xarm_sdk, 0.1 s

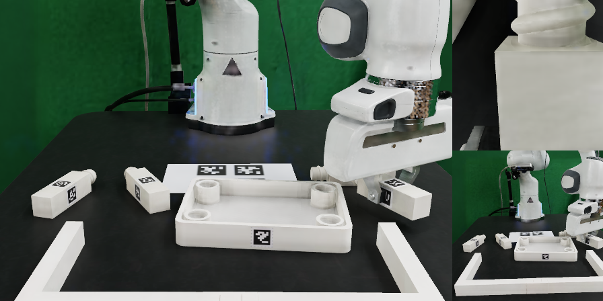R 456 175 38, -1 -1 -100, -43 90 0, 30. Camera 1109 -85 315, -95 6 -31, 7 100 0
arm.set_servo_cartesian([455.9, 174.9, 38.2, -179.9, -0.6, -154.7])
arm.set_gripper_position(320)

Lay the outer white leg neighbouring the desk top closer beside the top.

arm.set_servo_cartesian([457.3, 176.0, 20.7, -179.9, -0.3, -154.8])
arm.set_gripper_position(0)
